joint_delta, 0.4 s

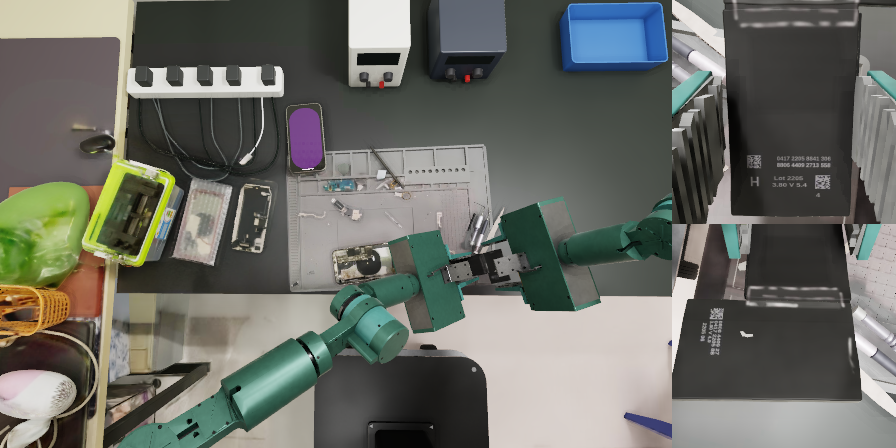R joints -52 84 63 -54 34 83 -73, 445 -119 109, -7 22 -97, 96 27 -1, 72. L joints 40 97 -5 -32 -97 19 46, 440 -75 71, 18 -72 -66, -97 -26 1, 37. Camera 421 140 814, 13 3 -99, 1 -100 -3

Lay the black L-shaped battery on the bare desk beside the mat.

R500500500500499500501501 L496492522478532488448489
